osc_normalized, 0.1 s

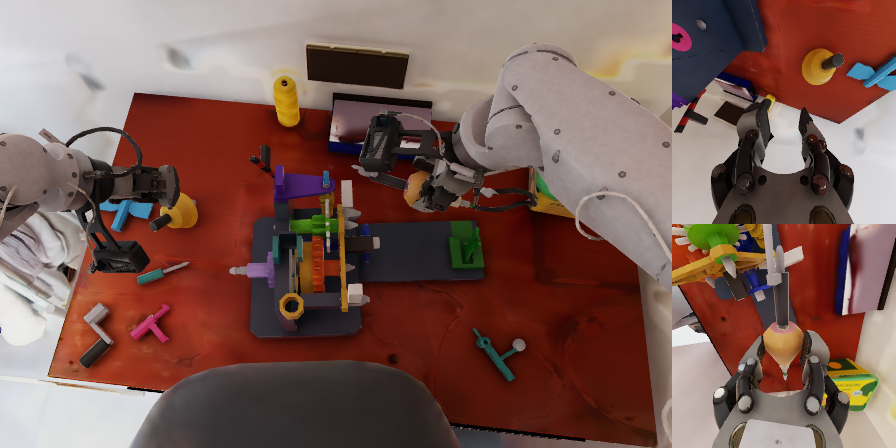R 477 -150 201, 8 28 -96, 96 -27 0, 52. L 495 237 168, 32 -41 -85, 11 91 -39, 35. Camera 167 -24 852, 37 0 -93, 0 -100 0

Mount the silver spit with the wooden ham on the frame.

[-0.020, -0.034, -0.047, -0.042, -0.010, 0.048, 0.82, -0.002, 0.055, -0.050, 0.050, 0.037, -0.026, 0.36]
